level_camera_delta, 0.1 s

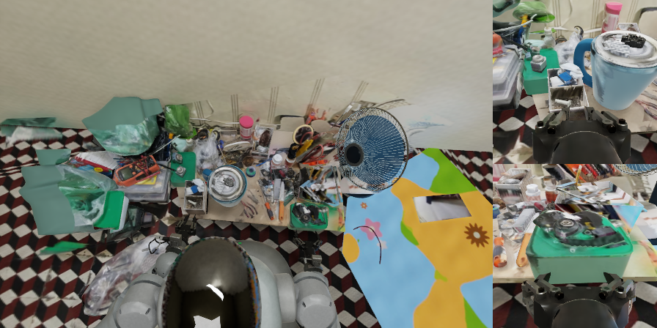R 313 1329 190, 7 58 81, 100 0 -9, 97. L -247 1193 239, 9 65 76, 99 0 -12, 26. Camera 1368, 1 92 39, 100 -1 0

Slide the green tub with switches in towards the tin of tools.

R503499515500500500500 L500500500500500500499
